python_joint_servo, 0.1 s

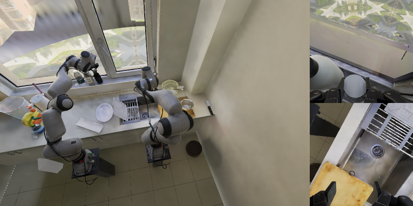R joints 32 -37 -26 -142 -17 107 -106, 374 -351 340, 0 -1 -100, 86 51 -1, 67. L joints 7 46 -40 -56 52 115 -53, 844 198 373, 49 18 -85, 36 -93 1, 37. Camera -376 -274 1322, 56 -10 -82, -18 -98 0
right.servo_j([0.558, -0.650, -0.462, -2.478, -0.293, 1.865, -1.845])
right.gripper.move(0.067)
left.servo_j([0.125, 0.800, -0.702, -0.980, 0.905, 2.001, -0.932])
left.gripper.move(0.037)

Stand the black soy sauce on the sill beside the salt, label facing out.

right.gripper.move(0.066)
left.servo_j([0.129, 0.785, -0.702, -0.985, 0.900, 1.997, -0.922])
left.gripper.move(0.000)
